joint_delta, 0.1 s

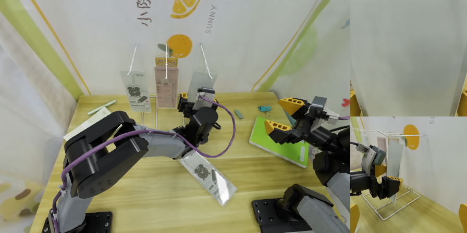R joints -28 44 13 33 -73 0, 245 -283 237, 71 70 1, 70 -71 4, 93. L joints -60 125 72 45 -52 1, 381 -74 160, 99 -13 -8, -14 -98 -12, 84. Camera -13 54 620, 56 -7 -83, -7 -100 3

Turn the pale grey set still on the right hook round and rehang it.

R497503498486492503501 L485469477483495496482
